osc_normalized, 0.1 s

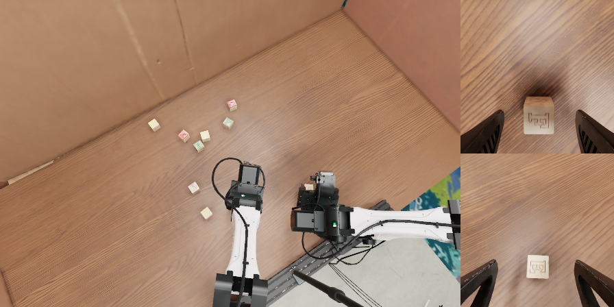R 192 -186 86, 56 -39 -73, -55 -83 1, 72. L 301 -2 48, 22 -21 -95, -70 -71 0, 63. Camera 199 127 958, 26 -16 -95, -53 -85 0

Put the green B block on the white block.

[-0.001, -0.002, -0.001, -0.007, 0.004, 0.006, -0.48, 0.050, 0.017, 0.001, -0.002, -0.001, 0.057, -0.30]
